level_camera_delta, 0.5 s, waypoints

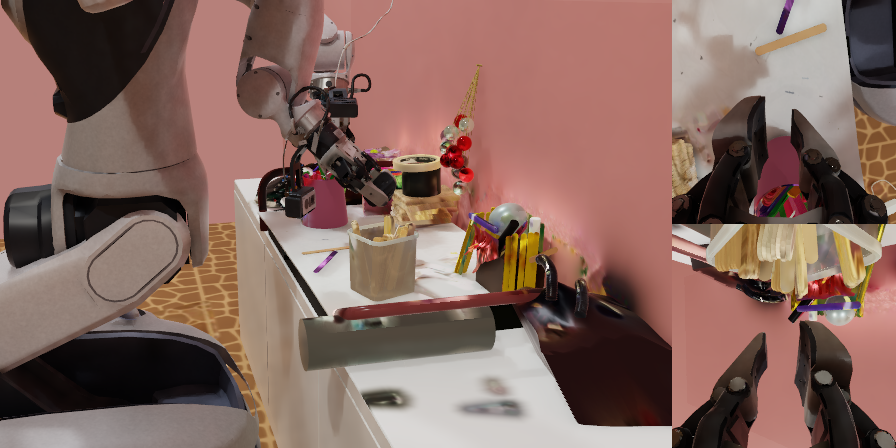R 75 311 1165, 72 66 -23, 30 1 96, 20. L -10 329 1440, 3 88 -47, -100 0 -6, 16. Camera 466, 0 29 96, 100 0 0

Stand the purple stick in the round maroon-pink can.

R495435410521501562501 L506596411524542498499
